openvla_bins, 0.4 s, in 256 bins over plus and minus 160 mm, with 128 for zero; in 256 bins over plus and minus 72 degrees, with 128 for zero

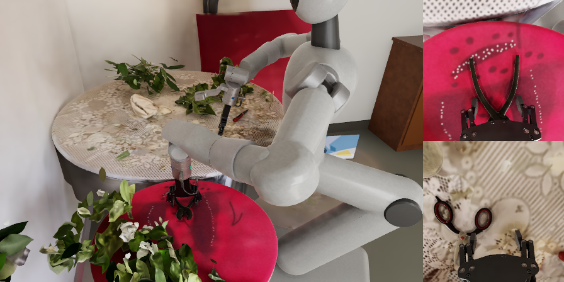R 38 -49 1386, -23 81 54, 8 -54 84, 70. L -87 194 1031, -1 74 67, 100 -2 4, 71. Camera 732, 0 -85 -53

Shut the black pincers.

109 142 96 128 143 139 233 128 131 130 128 128 128 116
